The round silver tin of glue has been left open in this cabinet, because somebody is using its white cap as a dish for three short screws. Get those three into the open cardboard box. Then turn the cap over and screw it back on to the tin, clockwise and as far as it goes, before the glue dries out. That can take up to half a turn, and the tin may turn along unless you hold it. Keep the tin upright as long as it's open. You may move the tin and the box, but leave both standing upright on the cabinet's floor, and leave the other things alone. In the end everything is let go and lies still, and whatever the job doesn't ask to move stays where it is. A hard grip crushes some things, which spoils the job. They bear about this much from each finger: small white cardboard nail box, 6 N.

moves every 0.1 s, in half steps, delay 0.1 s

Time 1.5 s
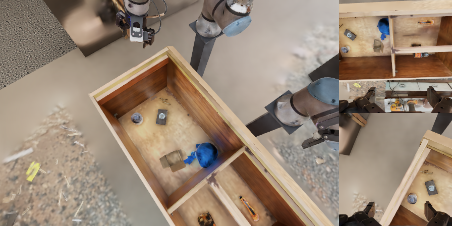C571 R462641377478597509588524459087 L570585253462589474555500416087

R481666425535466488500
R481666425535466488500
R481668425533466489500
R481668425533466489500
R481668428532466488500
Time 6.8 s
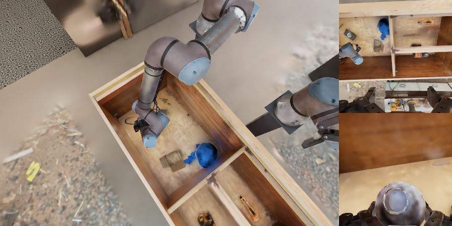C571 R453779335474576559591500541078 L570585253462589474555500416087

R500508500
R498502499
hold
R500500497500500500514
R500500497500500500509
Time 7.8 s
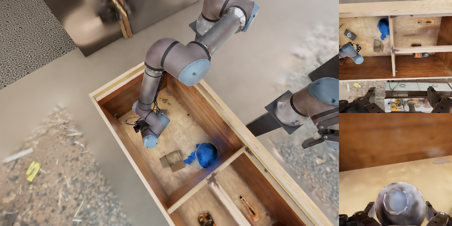C571 R453780335474576559591499541086 L570585253462589474555500416087

hold
R500470503
R502440504500500503500
R511402481498508490500
R523372456496518480500
R576386455517534493500
R626404462537546509500
R654444485553544522479
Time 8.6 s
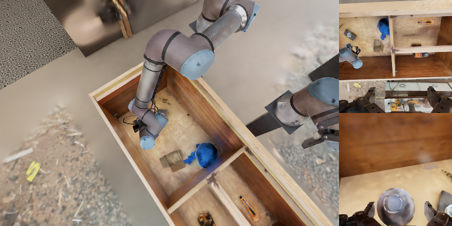C571 R457767332482576562594495534086 L570585253462589474555500416087

R665478509561540527479
R664510532565524525479
R656528543567512524490
R609524534548504515490
R564514521529502509500
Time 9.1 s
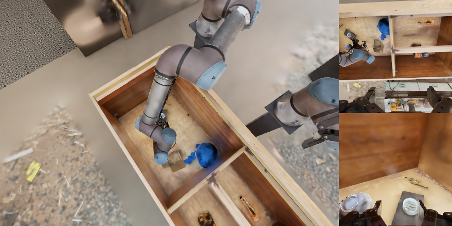C571 R481765333488552585599498515065 L570585253462589474555500416087

R529506509513500503500
R510502504
hold
hold
hold
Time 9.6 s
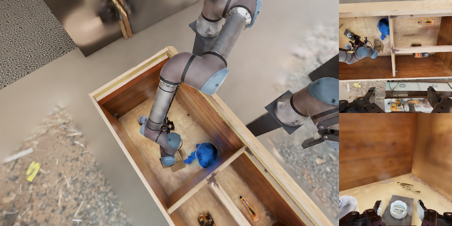C571 R487766335487544589599500515065 L570585253462589474555500416087

R499508510500500500494
R497516521500500500494
R495530536500500500494
R492540546
R490560560
R488574569
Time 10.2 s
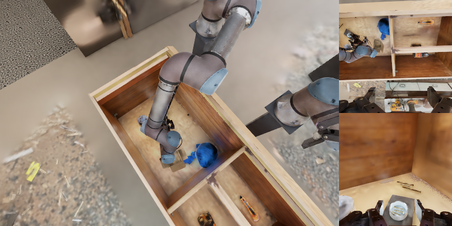C571 R486769338487544589599500515060 L570585253462589474555500416087

R491558553
R494536532
R497516516
R498506506
R497502503502500501460
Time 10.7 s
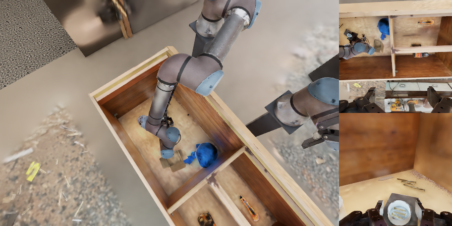C571 R485776345487544589599500515060 L570585253462589474555500416087

R497500503502500501460
R499500502502500501460
hold
R497500500500500500460
R498500499500500500460
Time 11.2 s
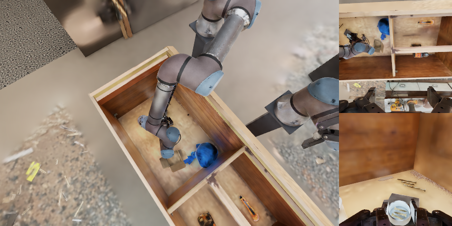C571 R485776345486543589599500515041 L570585253462589474555500416087

R500500500500500500460
R500500500500500500460
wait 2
R500474500
R501448498
R514438454485490487490
R525436408470482474490
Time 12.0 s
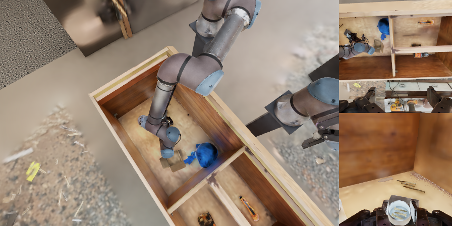C571 R485774345486543589599500515041 L570585253462589474555500416087

R538448368459472462490
R545456343452464455490
R547462337450460457490
R547466337450458459490
R545468340451458462490
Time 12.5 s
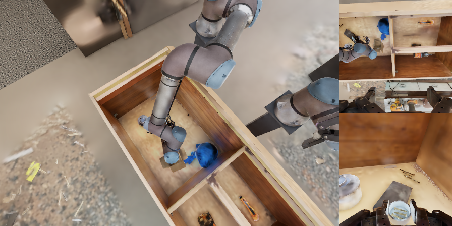C571 R490767327485562577594486530041 L570585253462589474555500416087

R545468343451456465490
R545468343450456467490
R545466343450456469490
R545466343447454472490
R545466343447454475490
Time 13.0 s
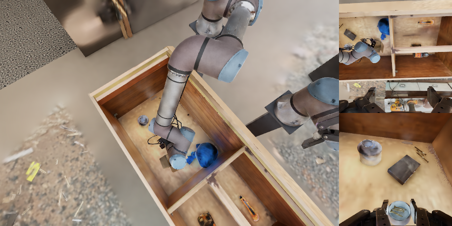C571 R497763304483582554582481554041 L570585253462589474555500416087

R545466343446454477490
R545466343446454480490
R546468338442454481490
R546472335441454483490
R533478380457468489490
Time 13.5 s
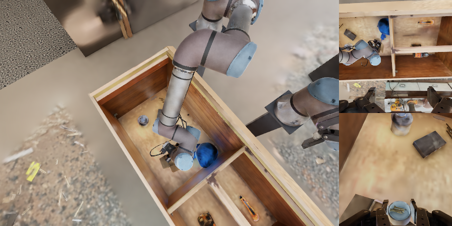C571 R503759280485596525564490576041 L570585253462589474555500416087

R521486428474482493490
R510490464487492497490
R505494486493496499490
R502494494
R501494496
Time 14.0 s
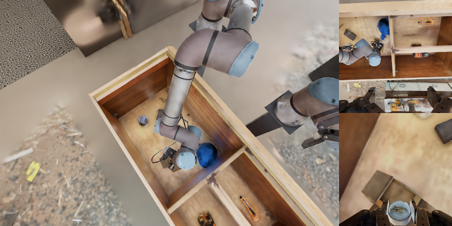C571 R506758269487599510556499583041 L570585253462589474555500416087

R501494496
R501494496
R500496497
hold
hold
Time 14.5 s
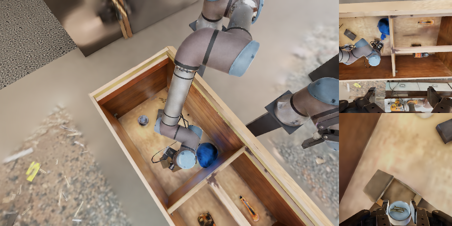C571 R506757269487599509555500583041 L570585253462589474555500416087

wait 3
R502512501495502490490
R503522500487502481490
R503536500477502469490
R503548500466502457490
R503556503460502449490
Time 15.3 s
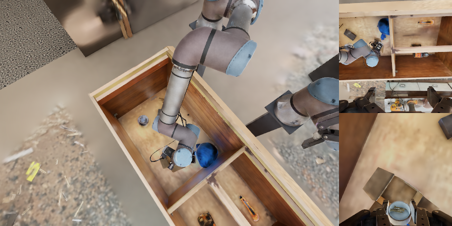C571 R507759269494600503556501583041 L570585253462589474555500416087

R503558503457502443490
R502554501456502441490
R502548501456502441490
R502542501456500441490
R502536501458500442490
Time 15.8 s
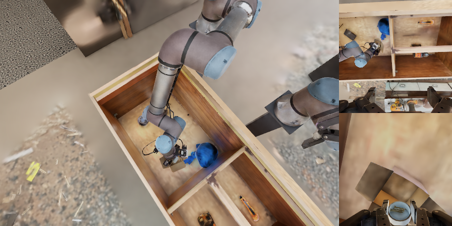C571 R507767268522596482557502582041 L570585253462589474555500416087

R502526501458500442490
R500518500458502442490
R498504499458502442490
R498492499456502441490
R498486499456502441490
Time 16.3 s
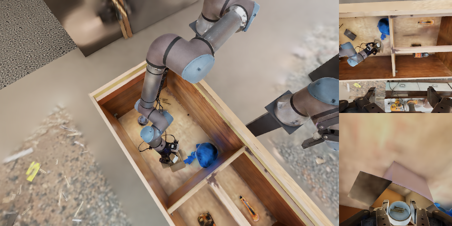C571 R507770268549578462558503581041 L570585253462589474555500416087

R498484499456502441490
R503486497458500439490
R507488498457500436490
R507494498471498454490
R506498500482500471490
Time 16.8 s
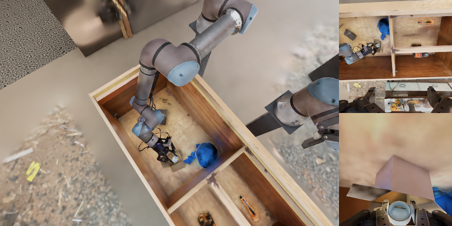C571 R508767268570549448559503581041 L570585253462589474555500416087

R502502501492500488490
R502504501
R500504503
R502504501
R502504501
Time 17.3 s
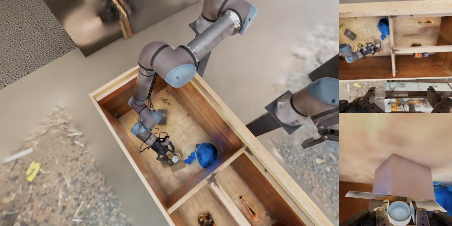C571 R508767267574540445559502581041 L570585253462589474555500416087

R502504501
R502504501
hold
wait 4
R497482500 L478520513506498500473
R496466502498502499490 L459542525511496502473
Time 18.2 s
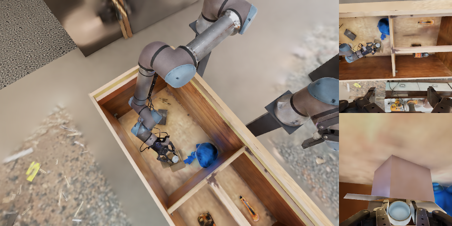C571 R508767268574540446559502581041 L570585253462589474555500416087

R511424499501496498490 L427574547520492501473
R525384495501488498490 L402600563527488502490
R543340503501480496490 L382620577533484502485
R557308510499474492490 L370634585536482502500
R554294523496474489490 L367634585536482502500
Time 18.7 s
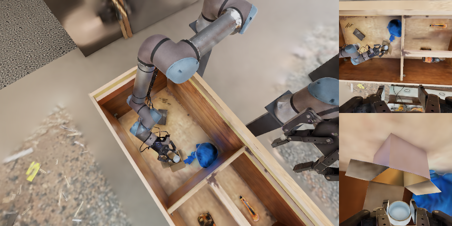C571 R511755268576539449555501583041 L559596260462591482559509420061

R550290533493478486490 L371632584536482502500
R534294543492482485490 L374628581534480501500
R520298550490484484490 L376626581534480501500
R493306560489492479490 L378624579533480499500
R466312569484500476490 L378624579533480499500
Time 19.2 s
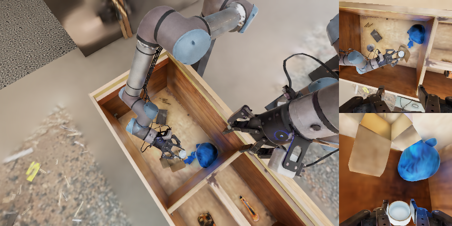C571 R517725273584532457545500589041 L539615272462592495566523429061

R450320576484504473490 L380622576531480498500
R439326579484506473490 L382620575531480498500
R435328581485506474490 L385618574531480498500
R432330581485506474490 L385618574531480498500
R429330578487502475490 L385618574530478497500
